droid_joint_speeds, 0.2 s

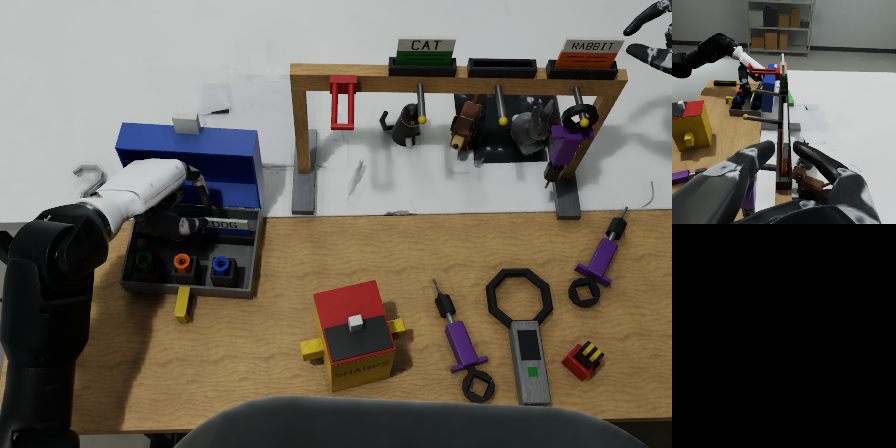R joints -66 -40 19 60 23 0 43, 630 -247 288, -3 96 -29, 100 4 4, 15, tips 8 109 156, 7 146 172, 0 109 113, -18 110 112, -34 114 112. L joints -34 27 2 4 42 2 -57, 505 213 78, 0 -64 -77, 99 -12 10, 14, tips 15 98 166, 16 137 172, 13 100 115, 31 105 113, 47 106 109. Camera 103 25 872, 45 3 -89, 7 -100 0

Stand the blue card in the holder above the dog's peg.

[0.00, 0.00, 0.00, 0.00, 0.00, 0.00, 0.00, 0.80, 0.000, 0.000, 0.000, 0.000, 0.000, 0.000, 0.000, 0.000, 0.000, 0.000, 0.000, 0.000, 0.000, 0.000, 0.000, 0.04, 0.00, -0.03, 0.03, 0.00, -0.02, 0.07, 0.79, 0.000, 0.000, 0.000, 0.000, 0.000, 0.000, 0.000, 0.000, 0.000, 0.000, 0.000, 0.000, 0.000, 0.000, 0.000]
